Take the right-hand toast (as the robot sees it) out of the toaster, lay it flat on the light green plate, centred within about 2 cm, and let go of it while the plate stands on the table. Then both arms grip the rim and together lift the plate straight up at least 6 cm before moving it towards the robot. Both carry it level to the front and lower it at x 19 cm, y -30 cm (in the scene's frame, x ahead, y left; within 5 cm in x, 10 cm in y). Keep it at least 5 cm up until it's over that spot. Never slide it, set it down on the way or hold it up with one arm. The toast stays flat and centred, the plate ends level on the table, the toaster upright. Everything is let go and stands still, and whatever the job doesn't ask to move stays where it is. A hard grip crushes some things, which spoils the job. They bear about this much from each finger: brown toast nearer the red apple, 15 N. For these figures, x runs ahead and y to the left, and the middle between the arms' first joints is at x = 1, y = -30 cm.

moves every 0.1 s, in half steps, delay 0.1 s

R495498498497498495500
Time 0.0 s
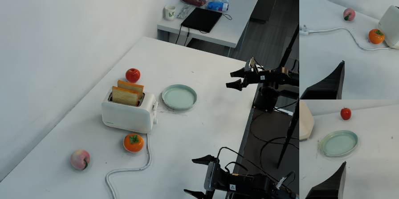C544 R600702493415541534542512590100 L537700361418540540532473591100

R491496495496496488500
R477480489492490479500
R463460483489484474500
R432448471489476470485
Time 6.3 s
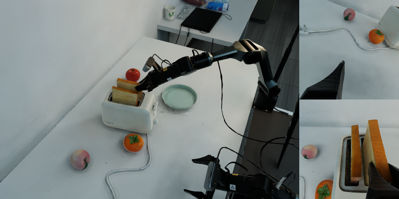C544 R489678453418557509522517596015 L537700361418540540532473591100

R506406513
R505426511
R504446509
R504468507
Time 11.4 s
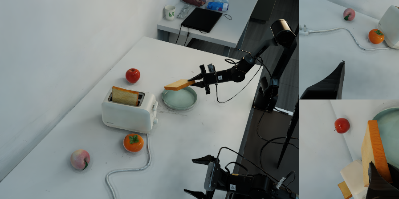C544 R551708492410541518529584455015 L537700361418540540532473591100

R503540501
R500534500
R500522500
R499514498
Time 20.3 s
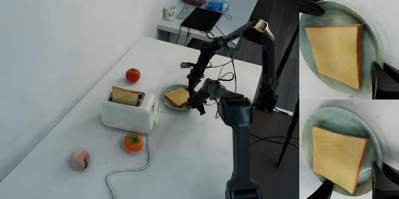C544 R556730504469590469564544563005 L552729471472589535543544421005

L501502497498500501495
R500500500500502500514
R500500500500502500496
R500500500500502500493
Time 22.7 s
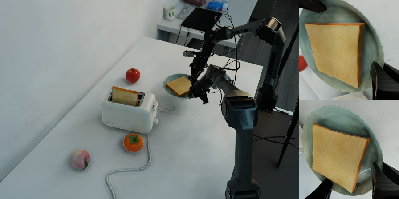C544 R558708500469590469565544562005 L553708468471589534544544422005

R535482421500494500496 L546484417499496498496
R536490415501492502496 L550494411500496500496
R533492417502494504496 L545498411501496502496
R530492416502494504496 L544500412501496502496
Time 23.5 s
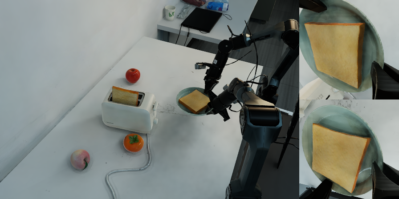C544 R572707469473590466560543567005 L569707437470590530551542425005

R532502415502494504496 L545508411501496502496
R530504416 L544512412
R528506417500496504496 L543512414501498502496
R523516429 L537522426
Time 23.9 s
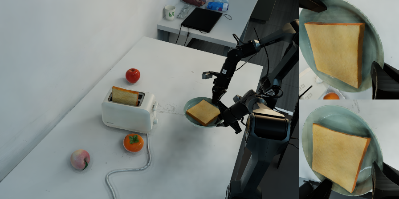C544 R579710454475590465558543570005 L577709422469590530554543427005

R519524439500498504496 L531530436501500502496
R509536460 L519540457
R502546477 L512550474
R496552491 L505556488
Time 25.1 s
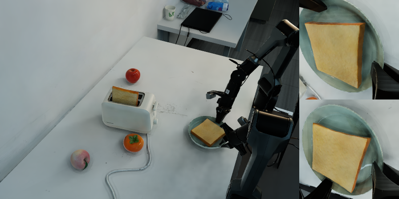C544 R582728445474590464556544570005 L581727412467590530554544428005

R495516503 L502520499
R495514503 L503516501
R495510503 L502514499
R495506503 L503510501
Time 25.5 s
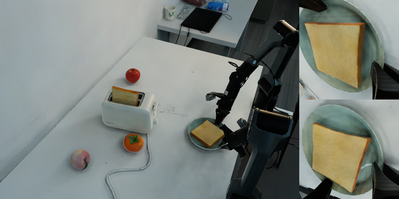C544 R582730445473589464556545570005 L581729412466589530554544428005

R496506502 L504508498
R496504502 L504508498
R496504502 L504508498
R496504502 L504508498
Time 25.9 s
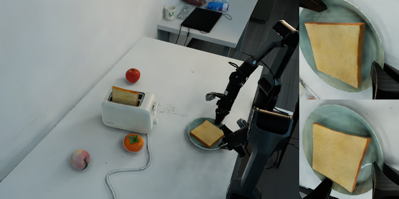C544 R582730445473589464556545570005 L580729412466589530553545428005

R496504502 L504508498
R496504502 L504506498
R496504502 L504506500
R499504503 L504506500
R499504503 L504506500
R499504503 L504506498
R499504503 L504506500
R499504503 L504506500
R499502503501500497517 L504504500499500498517
R499498503501500497517 L504500500497500499517
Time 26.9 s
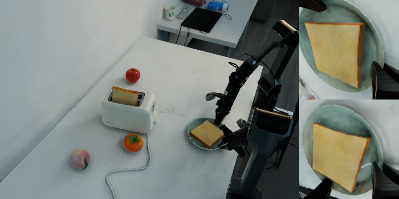C544 R582730445473589464556545570010 L581730412466589530553544428009

R498496501502500499511 L504498500499500498511
R497492499 L501490502
R498490496 L500490500
R498490496 L498488501
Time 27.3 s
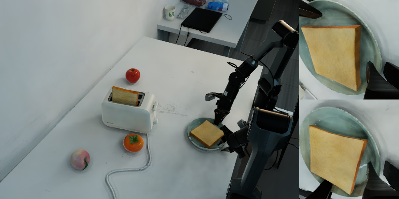C544 R582731446474590466558543569020 L581731412467590530551543426020

R498490496 L498488501
R497488495 L498488501
R497484495499496503507 L498484501502494499506
R497482495499496503507 L498480501502494499506
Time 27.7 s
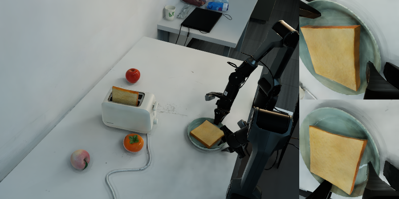C544 R581730446473590466557543570024 L581730412467590529552543426023

R498480496 L499474503
R503476496 L498468505
R507468501 L500456504
R511462504 L502448499504496503500
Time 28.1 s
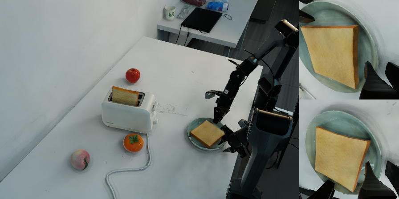C544 R581726446472590466556544570027 L582728412469591529552542426026

R517458512 L508442494
R520458519 L514442487
R519466520 L514450487
R517474516 L512458488
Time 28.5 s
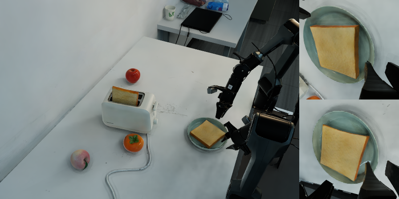C544 R584720448473590465556544570027 L585722410468590529552542426026

R512484510 L504470494
R507490505 L499478498
R504494503 L498482501
R501496502 L499482503
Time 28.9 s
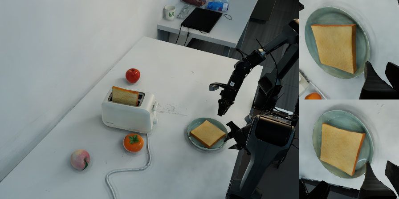C544 R585718449474590465556544570027 L585720409468590529552542426026

L497482504
L497482504
L497486504
L498492501
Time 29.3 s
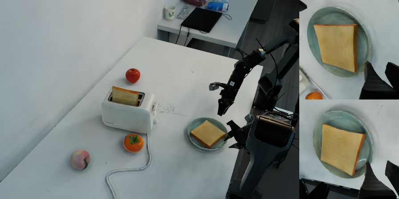C544 R585718450473590465556544570027 L585718409467590529553543427026

hold
hold
hold
hold
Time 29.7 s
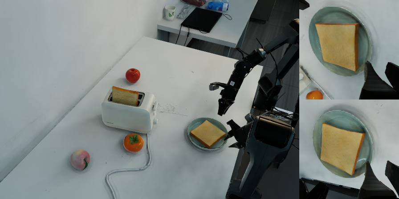C544 R585718450474590465556544570027 L585718409467590529553543427026

hold
hold
hold
hold
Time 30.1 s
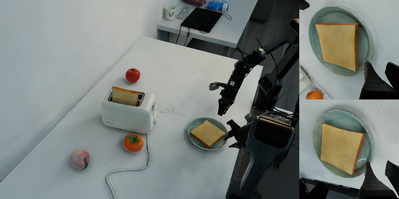C544 R585718450474590465556544570027 L585718409467590529553543427026

hold
hold
hold
hold
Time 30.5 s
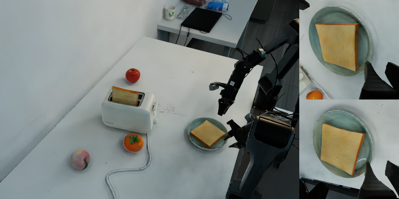C544 R585718450474590465556544570027 L585718409467590529553543427026

hold
hold
hold
hold
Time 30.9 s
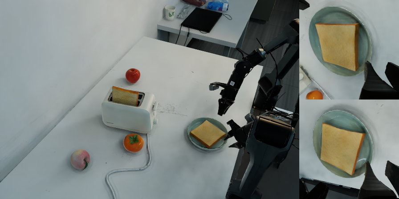C544 R585718450474590465556544570027 L585718409467590529553543427026

done
